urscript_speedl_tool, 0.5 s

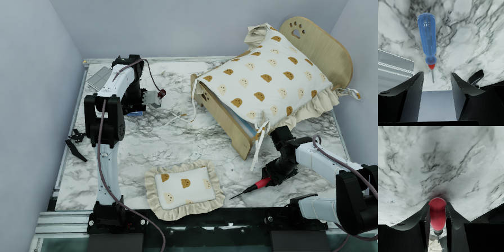R 274 941 308, -2 100 -1, 45 0 -89, 21. L -275 894 605, -12 99 -2, 0 -2 -100, 42. Camera 957, -1 87 50, 100 2 0

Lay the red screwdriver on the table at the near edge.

speedl(in_tool([0.000, 0.000, 0.000, 0.00, 0.00, 0.00]), a=5) # right
rq_move(255) # right
speedl(in_tool([0.000, -0.003, 0.016, 0.00, 0.00, 0.00]), a=5) # left
rq_move(83) # left
